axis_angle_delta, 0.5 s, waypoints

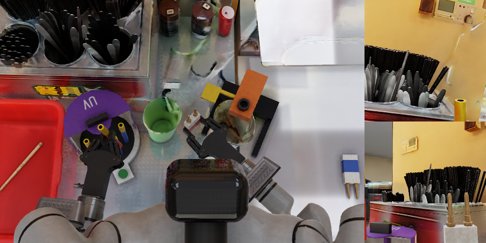R 290 7 167, 70 72 0, 72 -70 0, 38. L 243 193 251, 98 -17 -9, -15 -97 19, 11. Camera -62 38 1220, 33 0 -95, -1 -100 0

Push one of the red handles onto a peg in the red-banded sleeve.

right position: 0.0 0.0 0.0; rotation: -0.65 -0.23 -0.72 0.1; gripper: 0.0
left position: 5.5 -7.8 5.7; rotation: -0.90 0.04 -0.43 28.8; gripper: 0.0
